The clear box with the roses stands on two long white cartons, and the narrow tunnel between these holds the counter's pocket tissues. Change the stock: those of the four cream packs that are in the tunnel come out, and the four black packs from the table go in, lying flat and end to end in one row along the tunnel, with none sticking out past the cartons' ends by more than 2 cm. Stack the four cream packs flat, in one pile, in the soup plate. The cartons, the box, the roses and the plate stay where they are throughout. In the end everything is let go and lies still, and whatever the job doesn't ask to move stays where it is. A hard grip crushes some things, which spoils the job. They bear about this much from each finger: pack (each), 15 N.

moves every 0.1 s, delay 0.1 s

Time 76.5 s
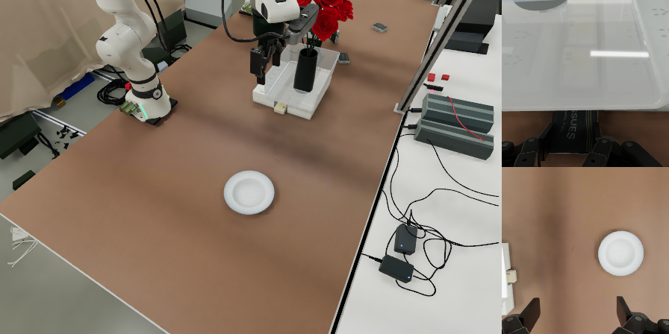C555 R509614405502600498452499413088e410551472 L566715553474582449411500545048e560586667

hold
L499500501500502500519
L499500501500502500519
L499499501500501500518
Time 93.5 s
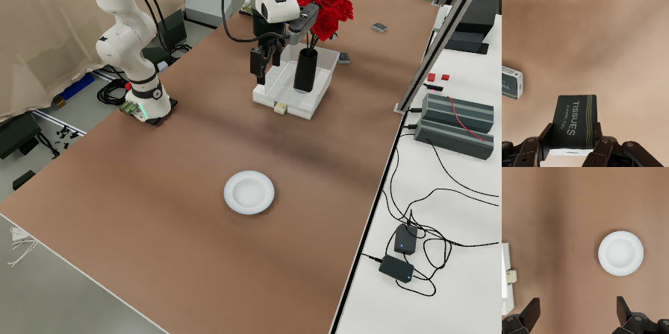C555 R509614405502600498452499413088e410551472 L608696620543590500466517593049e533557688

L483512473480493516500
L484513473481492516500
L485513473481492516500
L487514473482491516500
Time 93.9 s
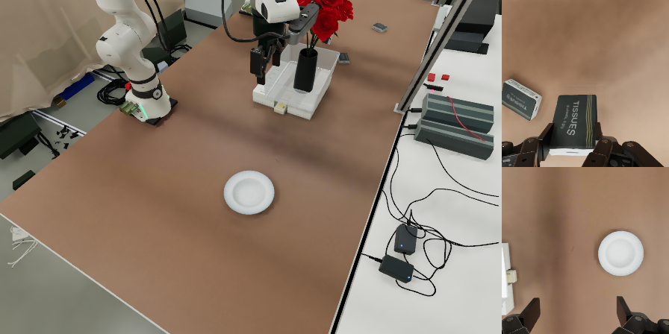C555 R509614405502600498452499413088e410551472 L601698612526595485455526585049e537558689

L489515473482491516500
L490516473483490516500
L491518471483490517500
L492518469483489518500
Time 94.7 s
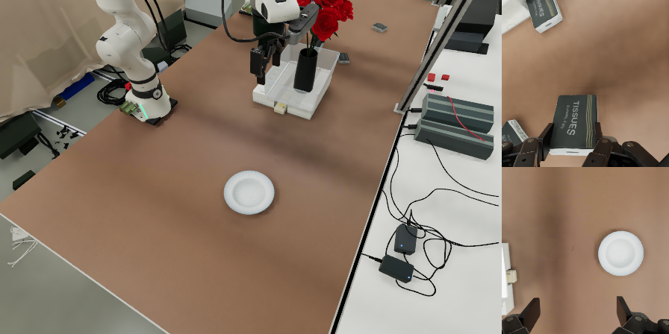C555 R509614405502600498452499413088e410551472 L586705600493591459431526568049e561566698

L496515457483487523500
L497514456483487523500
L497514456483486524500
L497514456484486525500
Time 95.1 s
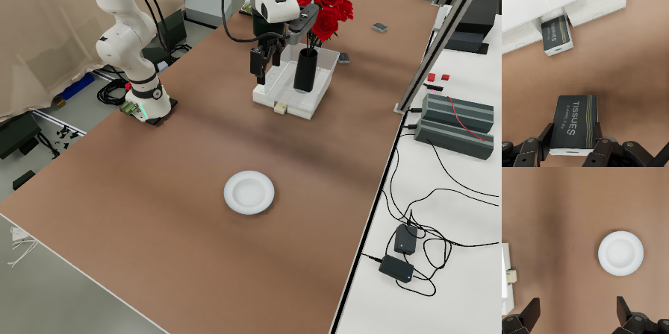C555 R509614405502600498452499413088e410551472 L581707593479583449423519561049e575576704

L498514456485486525500
L499515456485487526500
L499516458487488523500e545581515
L500516459489490521500
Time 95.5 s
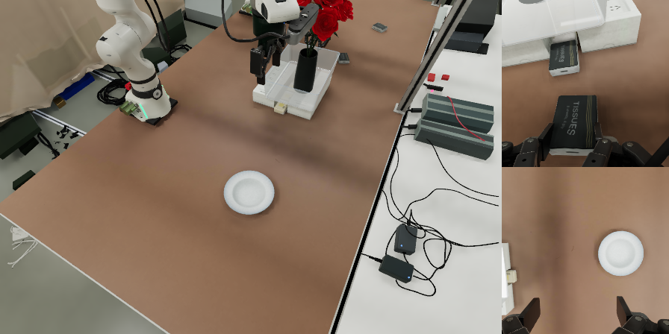C555 R509614405502600498452499413088e410551472 L576711584467571438416508554049e587591708

L501515460492492515500
L502514459495493510500
L501511459497494506500
L498509459499495503500
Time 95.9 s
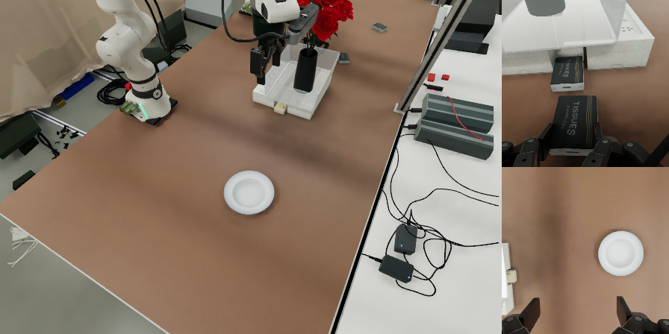C555 R509614405502600498452499413088e410551472 L573713576461562432414501551049e593604708

L498509461500495502500
L501509465501494502500
L504510470502493502500
L509511478502493502500
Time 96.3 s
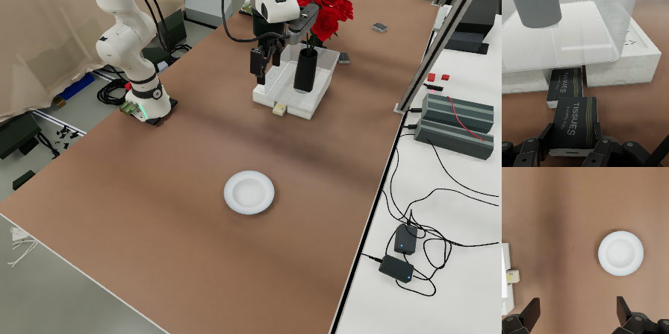C555 R509614405502600498452499413088e410551472 L568712566459561432415503553049e593607702

L510511482502492502500
L511512484502492502500
L510512484503492503500
L508511483503492503500
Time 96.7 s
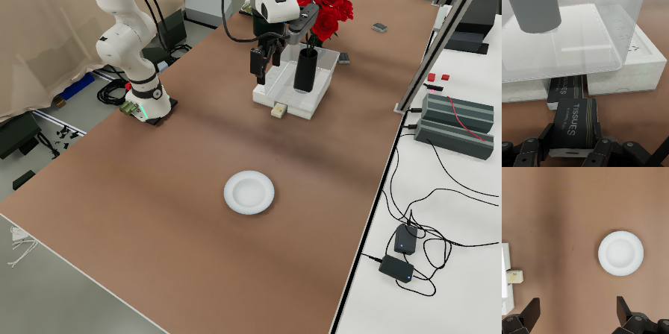C555 R509614405502600498452499413088e410551472 L567712564459561432415503553049e592607699

L507511483503492503500
L507511483503492502500
L509512485503492502500
L511512487503492502500
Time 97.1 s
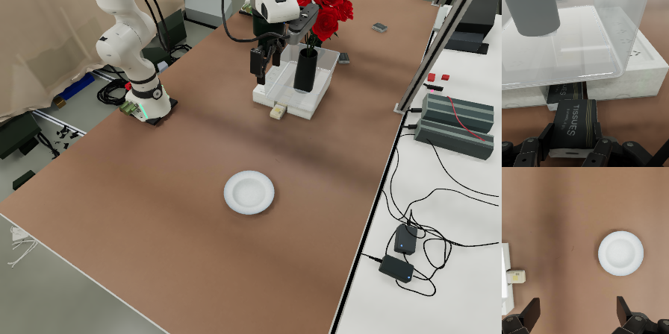C555 R509614405502600498452499413088e410551472 L565712562459561432415503553049e592607698

L513512489503492503500
L514513491503492503500e502515495
L514513492503492503500
L514513492502492502500
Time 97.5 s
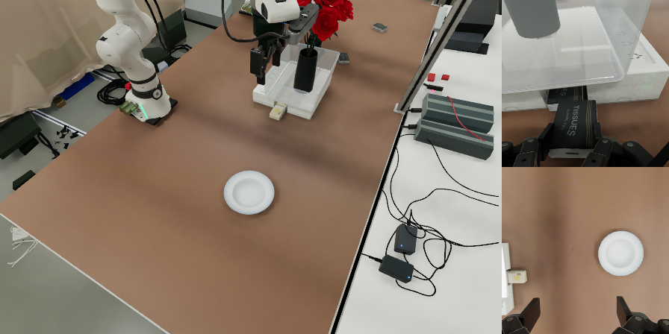C555 R509614405502600498452499413088e410551472 L566712561460561432414502551049e592609697

L512513494502493502500
L507510495501495501500
L504506497
L501502498
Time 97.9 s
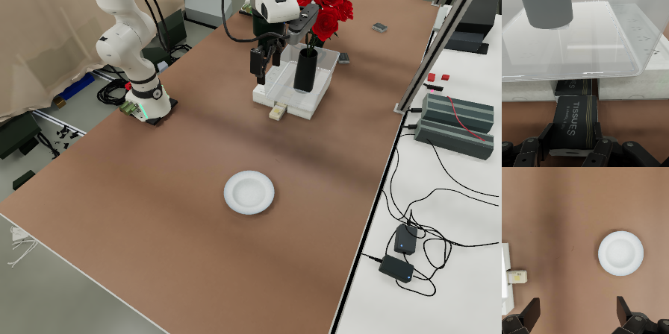C555 R509614405502600498452499413088e410551472 L568715559463561430412500547049e593612696

hold
L501498501
L500498501
L500498502
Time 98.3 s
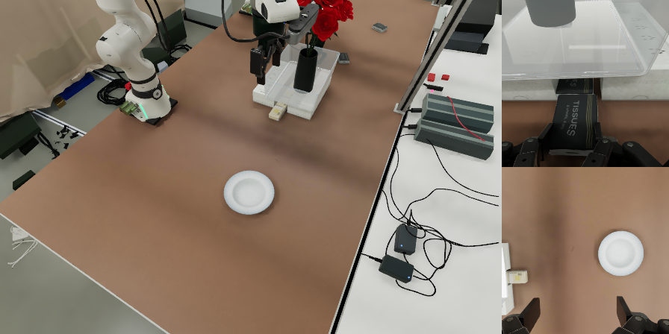C555 R509614405502600498452499413088e410551472 L569715559464561430411500546049e593613696

L500498502
L499498502
L500498502
L499498502
L499498502
L499498502
L499499502
L499499502
L498499502
L498500502
L498500502
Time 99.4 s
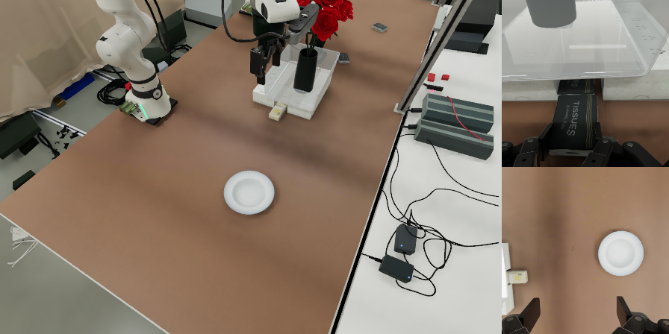C555 R509614405502600498452499413088e410551472 L569715559464562430412501547049e593612696

hold
hold
hold
hold
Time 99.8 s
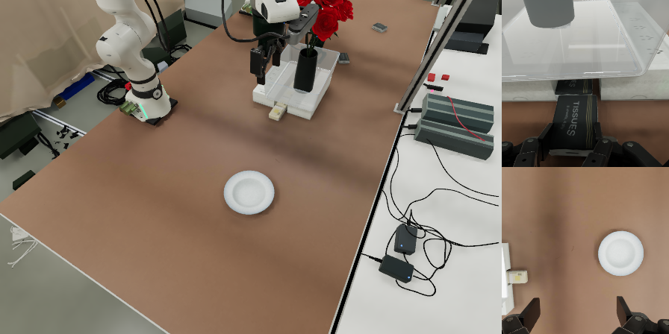C555 R509614405502600498452499413088e410551472 L568715559463562430412500547049e592612696

hold
L499500499
L498500496
L495500491
L494501487
L494501486
L496501484
L498501483
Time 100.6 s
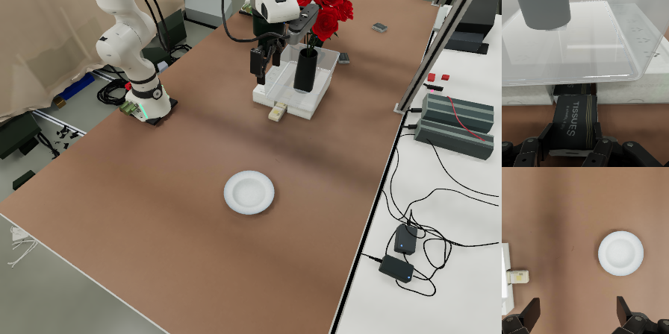C555 R509614405502600498452499413088e410551472 L566714557463562431412500548049e592612694

L499502483
L499503483
L499503484
L499503486
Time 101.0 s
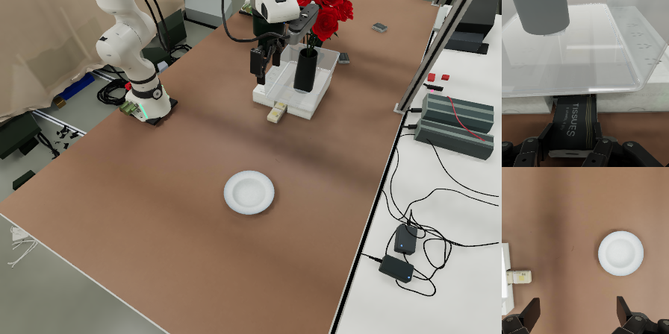C555 R509614405502600498452499413088e410551472 L564714555462561431412500548049e591612692

L501504489
L502505491
L503505492
L503505493
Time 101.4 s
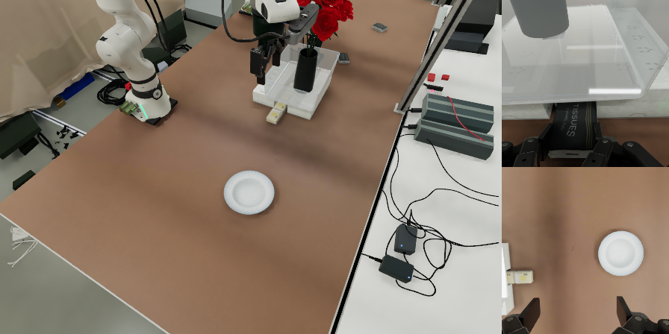C555 R509614405502600498452499413088e410551472 L564714554463562431412500548049e591612690

L503505493
L503505493
L503505493
L502504494
L501503496
L501502498
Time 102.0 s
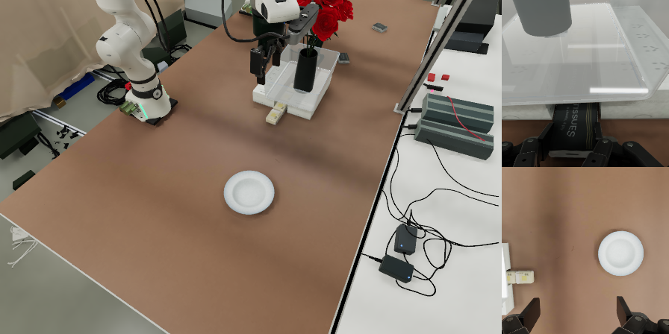C555 R509614405502600498452499413088e410551472 L564714552464562431412500547049e590612689

hold
hold
hold
hold
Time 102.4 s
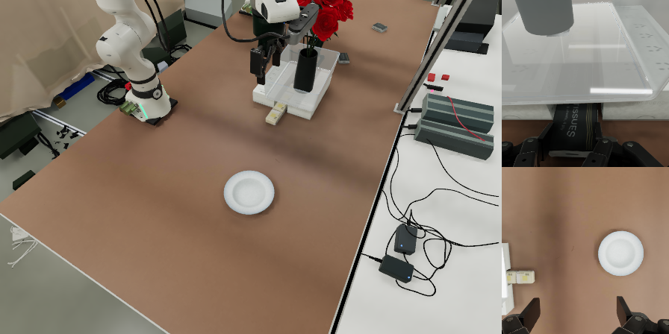C555 R509614405502600498452499413088e410551472 L565715552464562430411500546049e590613689

hold
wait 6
L499499501
L498499501
L498499501
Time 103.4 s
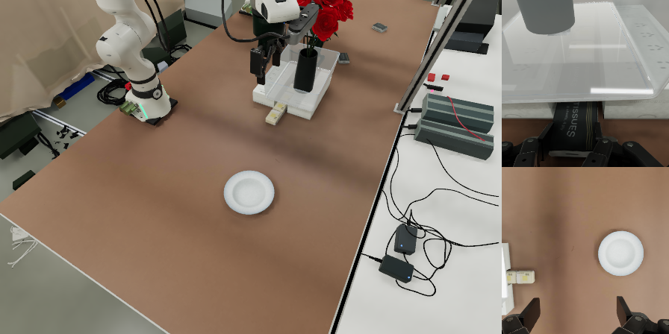C555 R509614405502600498452499413088e410551472 L565715552464562430411500546049e590613689

L498499501
L498499501500501501518
L498499501500501501518
L498499501500501501516
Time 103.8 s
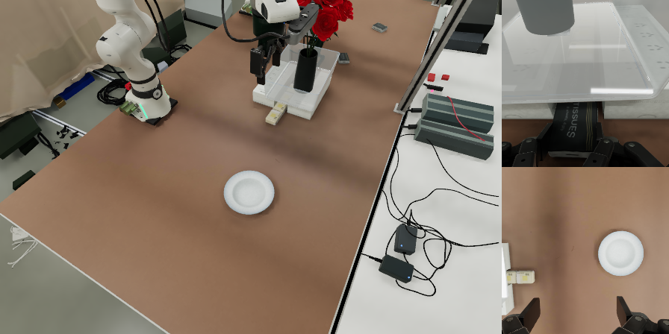C555 R509614405502600498452499413088e410551472 L565715552464562430411500546061e590613689

L498499501500501501507
L498499501
L498499501
hold
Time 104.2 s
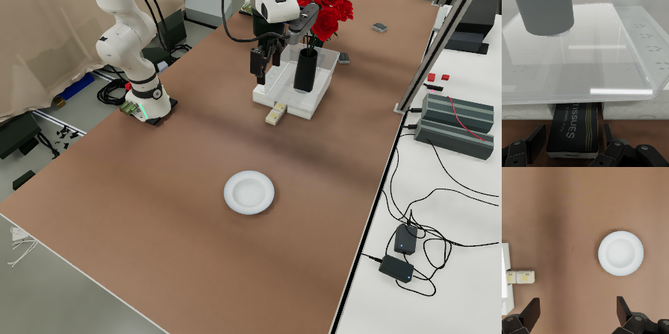C555 R509614405502600498452499413088e410551472 L565715552463561430412500547068e590613689

hold
hold
hold
L506488509502499499500
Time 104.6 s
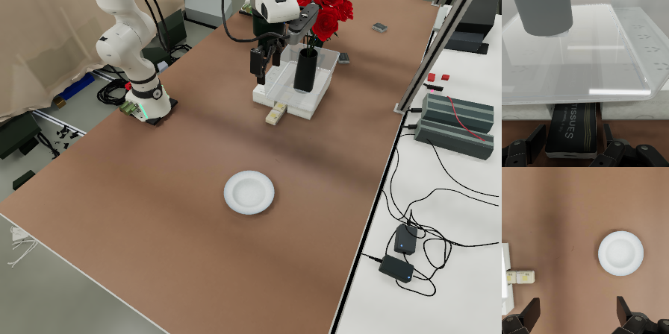C555 R509614405502600498452499413088e410551472 L564715552463561430412500547068e591612690

L512477518503497499500
L524465532506494499500
L534456545510490498500
L539462548512489498500
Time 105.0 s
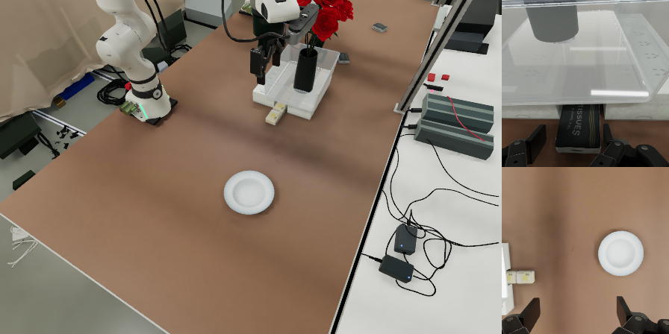C555 R509614405502600498452499413088e410551472 L572706558466562429409499542068e590604696

L539470547513489497500
L537479543513490497500
L525487532510492498500
L528492529510492498500
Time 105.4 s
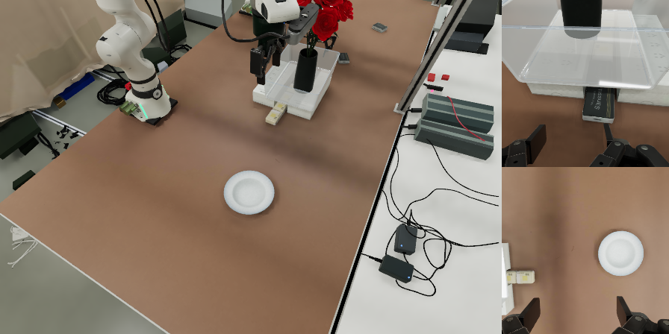C555 R509614405502600498452499413088e410551472 L581699567473567431406498535068e587592702

L532496528510491499500
L540497530510490499500
L533496524508492499500
L535494525508491498520
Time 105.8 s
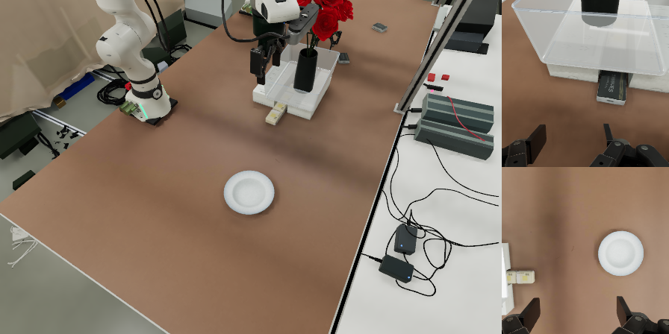C555 R509614405502600498452499413088e410551472 L592699575479572434404497527069e583585704

L536494525508491498520
L540494528508490498518e481475502
L532494523507491499509
L534494523507491499500
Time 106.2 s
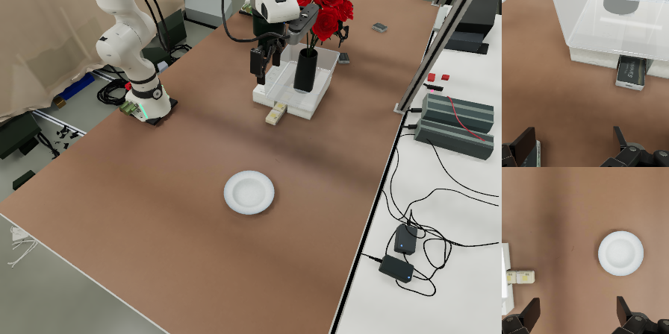C555 R509614405502600498452499413088e410551472 L601698580484575436402497521088e580581705

L536495524507491498500
L539496525507490498500
L539502521506490498500
L535507515506490498500
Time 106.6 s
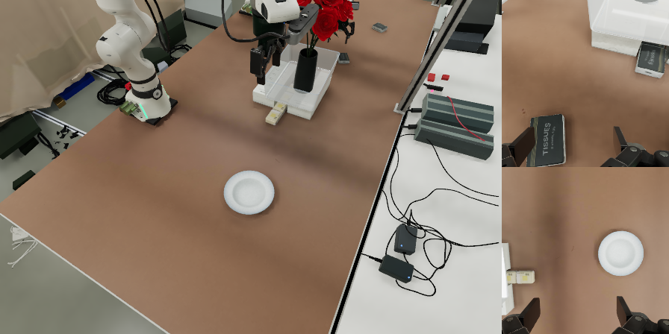C555 R509614405502600498452499413088e410551472 L612699588491579439401498512088e578579706

L529510508505492499500
L522512500504493498500
L516512494503493498500
L513512491502494498500
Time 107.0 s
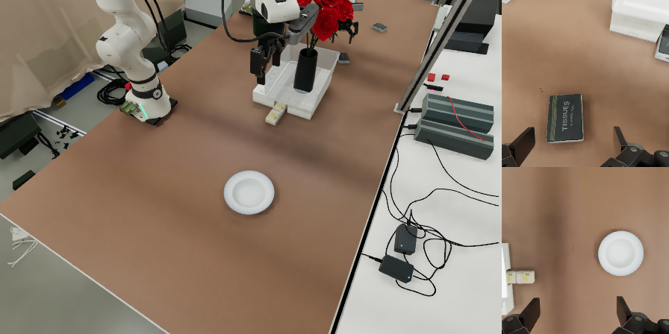C555 R509614405502600498452499413088e410551472 L616703591494581441400498508088e578579705

L513512490502494498500
L513509491501495498500
L513509491501495498500
L512509490500495498500
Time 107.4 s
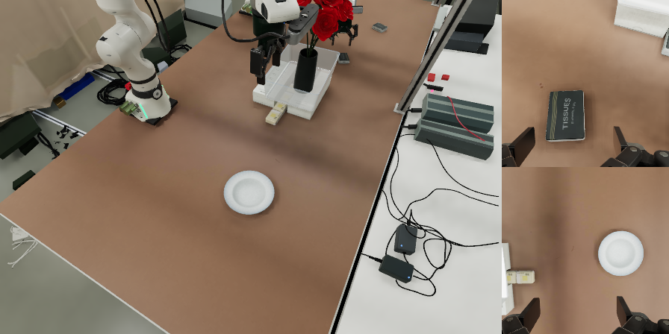C555 R509614405502600498452499413088e410551472 L617706591495582443400498506088e578580702

L511510490500495498500
L511511489500496498500
L511510490500496498500
L511507490500496498500
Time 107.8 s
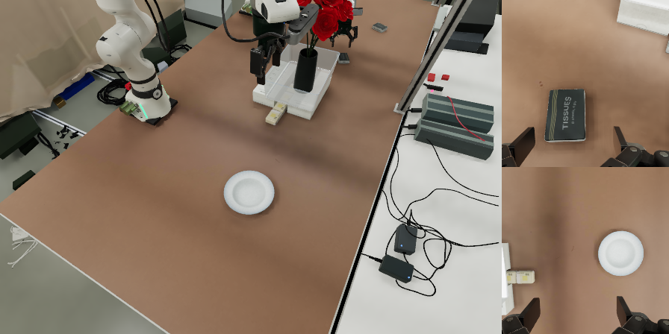C555 R509614405502600498452499413088e410551472 L617708590495582443400498504088e579581702

L511504491500497497500
L511502492500497497500
L510502492500497497500
L510502493500497497500
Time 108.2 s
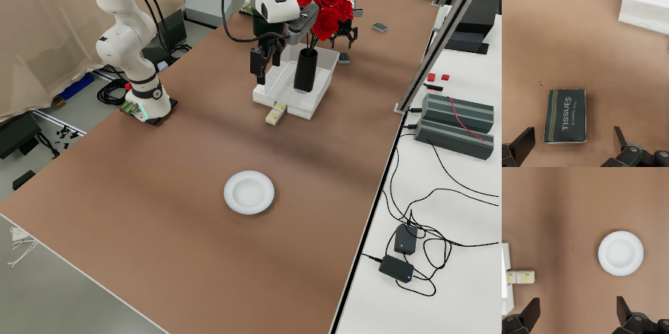C555 R509614405502600498452499413088e410551472 L618709590497582443400498504088e580582701

L508502493500497498500
L505502495
L503501497
hold
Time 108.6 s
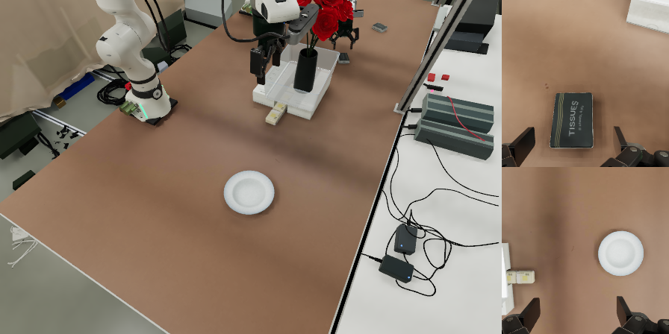C555 R509614405502600498452499413088e410551472 L620709588499582442400500501088e580583699

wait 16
L500504501
L501508500
L502511500
L503513500
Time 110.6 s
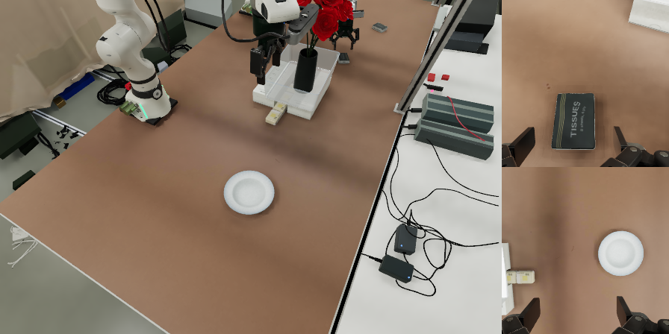C555 R509614405502600498452499413088e410551472 L620710588499582443400500501088e581584699

L504514498
L505514496
L505514495
L506513494
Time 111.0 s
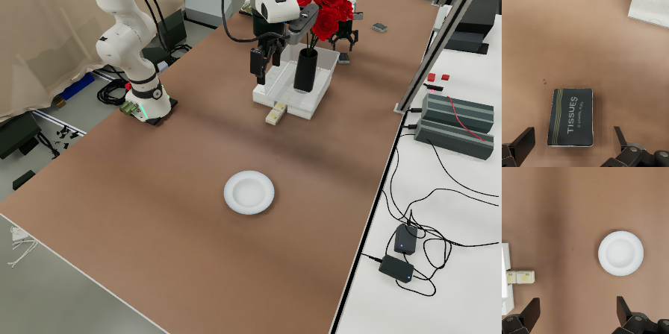C555 R509614405502600498452499413088e410551472 L619712588499582443400499501088e582585699

L506510494
L506508494
L506506494
L506505495
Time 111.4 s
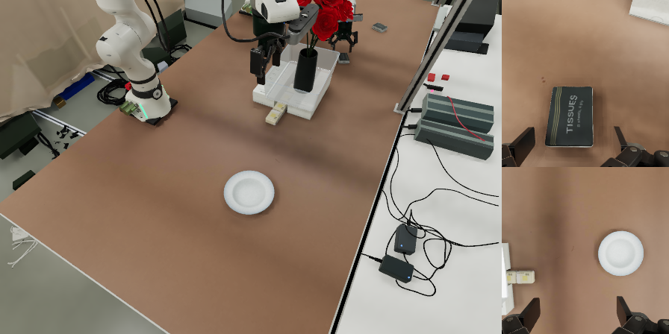C555 R509614405502600498452499413088e410551472 L619714588498582443400499501088e582587699

L505505495
L504505495
L503504496
L502503498
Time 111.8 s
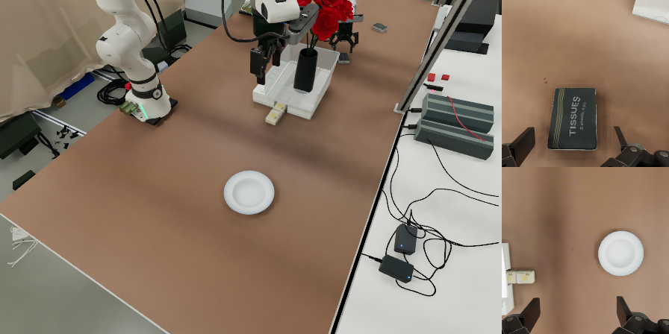C555 R509614405502600498452499413088e410551472 L620715587499582443400500501088e583588698

hold
hold
hold
hold
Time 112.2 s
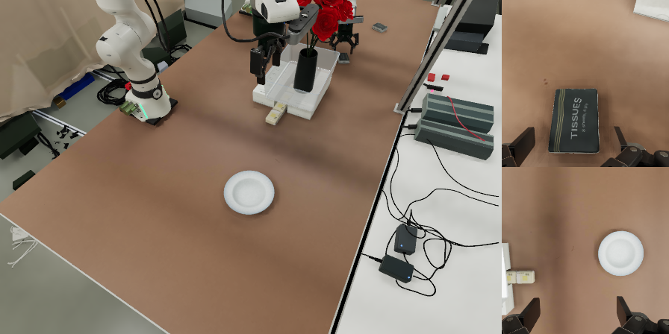C555 R509614405502600498452499413088e410551472 L621715587500582443400500501088e583589697

hold
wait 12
L499499501500501501461
L499499501500501501461
L498499500500501501463
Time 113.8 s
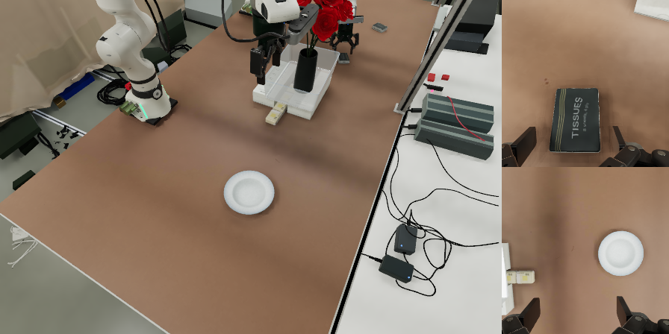C555 R509614405502600498452499413088e410551472 L621715587500582443400500501071e583589698

L498499500500501501472
L497499500500501501482
L497499500500501501491
L497499500
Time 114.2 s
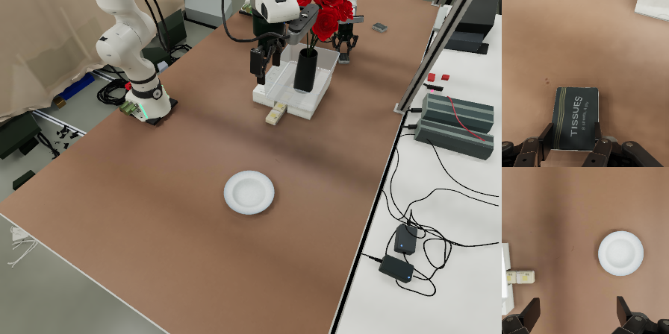C555 R509614405502600498452499413088e410551472 L621715587499582443400500501049e583589698

hold
hold
hold
hold
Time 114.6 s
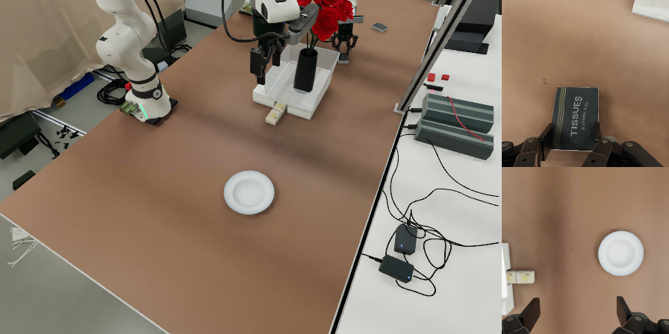C555 R509614405502600498452499413088e410551472 L621715587498582443400499502049e583588698

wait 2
L500492500
L500485500
L500475500
L499467501
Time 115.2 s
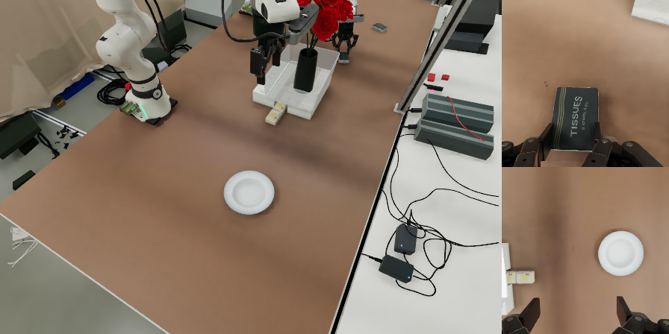C555 R509614405502600498452499413088e410551472 L621711586498581442400500503049e581586698

L499474502
L498483504
L497493504
L497500503501498501500
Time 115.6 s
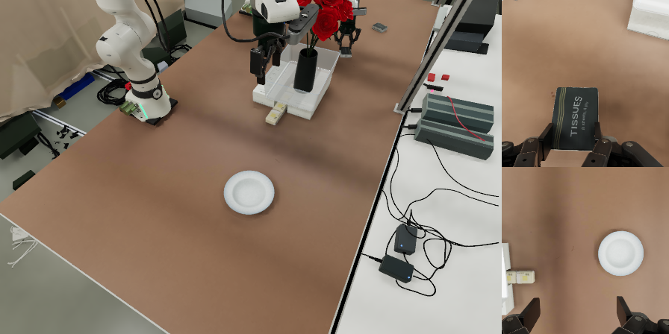C555 R509614405502600498452499413088e410551472 L621705586499581442400501504049e579582699

L498502502501497501500
L499501501501497501500
hold
hold
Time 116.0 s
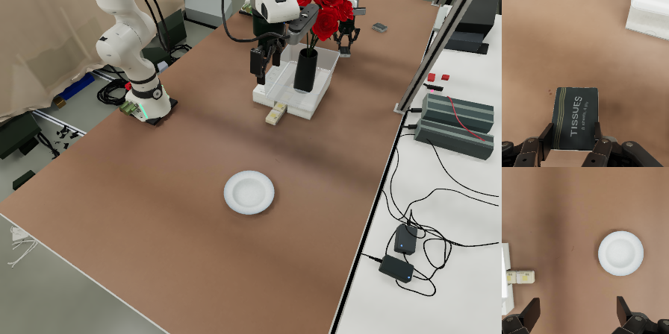C555 R509614405502600498452499413088e410551472 L620706587498582442400499503049e578581699

L502500500
hold
hold
hold
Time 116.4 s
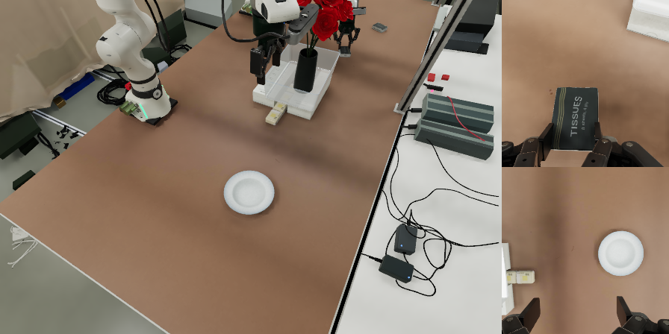C555 R509614405502600498452499413088e410551472 L620705587499582443400499501049e578581699

L502501500
hold
hold
hold
L491494499500503500500
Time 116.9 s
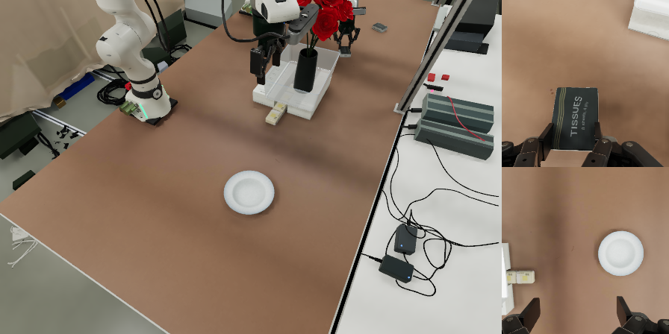C555 R509614405502600498452499413088e410551472 L621705587499582443400500501049e578580698

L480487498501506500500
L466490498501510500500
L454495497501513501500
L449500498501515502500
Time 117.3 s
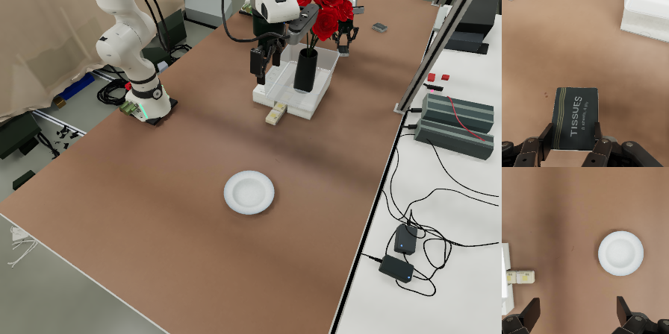C555 R509614405502600498452499413088e410551472 L613704586496583444400501508049e576578698

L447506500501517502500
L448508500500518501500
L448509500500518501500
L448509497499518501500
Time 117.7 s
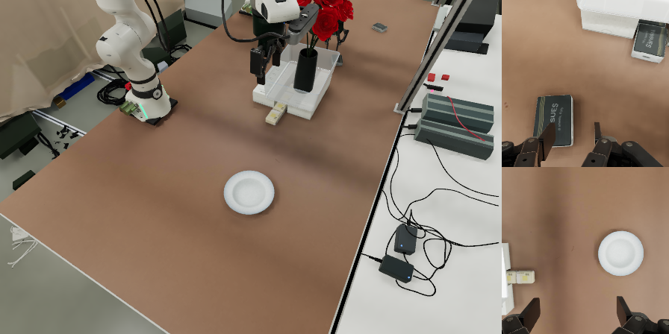C555 R509614405502600498452499413088e410551472 L600706586489584446402500520048e575577698

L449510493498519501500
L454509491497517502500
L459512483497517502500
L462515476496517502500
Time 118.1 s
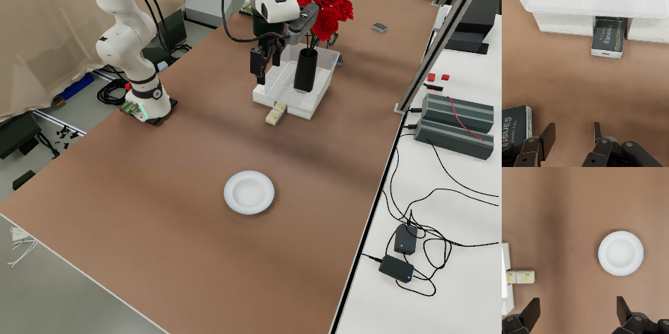C555 R509614405502600498452499413088e410551472 L586709585482584449406500534048e574578696

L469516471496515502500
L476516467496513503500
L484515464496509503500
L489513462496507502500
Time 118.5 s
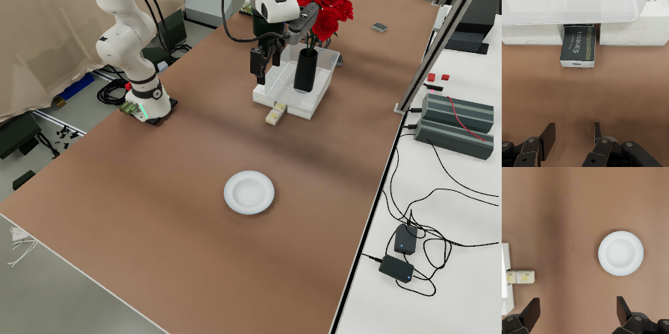C555 R509614405502600498452499413088e410551472 L576714578476584451410500544048e575582690

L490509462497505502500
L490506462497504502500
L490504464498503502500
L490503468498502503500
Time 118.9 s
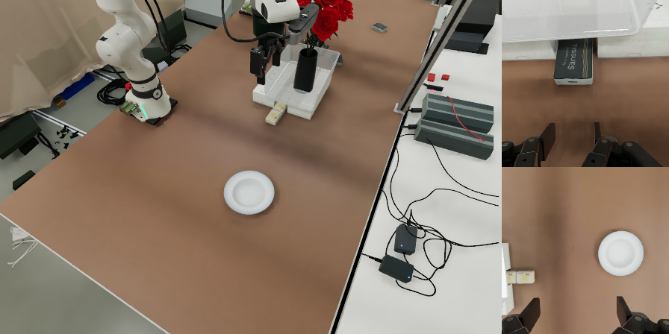C555 R509614405502600498452499413088e410551472 L573715571476583451411502546048e575585685

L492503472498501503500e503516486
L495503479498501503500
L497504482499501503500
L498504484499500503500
